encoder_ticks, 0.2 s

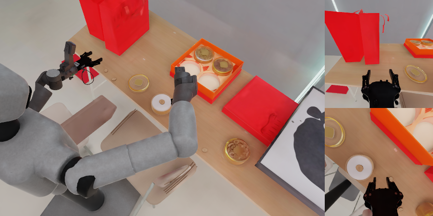R joints 93 43 -117 -69 89 55 10, 541 -288 70, 18 10 -98, 48 -88 0, 38. L joints 1 9 2 -103 -7 26 -6, 569 231 134, 96 -16 -25, -16 -99 1, 70. Camera -52 -515 1096, 45 25 -86, 47 -88 0
3112,2535,718,1261,3061,2670,2163,38,2062,2156,2066,875,1965,2345,1978,70

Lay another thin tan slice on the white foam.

3118,2548,673,1304,2971,2621,2283,37,2062,2156,2066,875,1965,2345,1978,70
